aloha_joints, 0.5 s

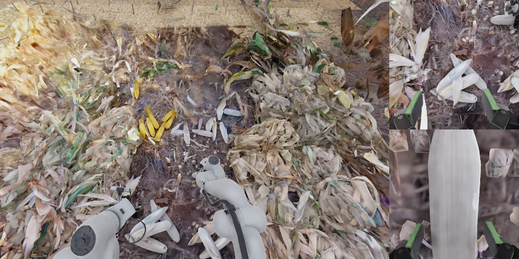R joints 8 62 5 -79 -7 147 -74, 722 -88 205, 10 2 -99, 99 4 10, 90. L joints 5 -63 6 -162 2 127 10, 346 296 682, 47 2 -88, 0 -100 -2, 90. Camera 146 -10 1547, 61 4 -79, 6 -100 0
[0.092, -1.102, 0.098, -2.819, 0.040, 2.211, 0.177, 0.99, 0.138, 1.087, 0.080, -1.383, -0.121, 2.570, -1.299, 0.99]

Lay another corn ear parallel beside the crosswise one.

[0.092, -1.102, 0.098, -2.819, 0.040, 2.211, 0.177, 1.00, 0.147, 1.091, 0.072, -1.382, -0.140, 2.581, -1.274, 1.00]
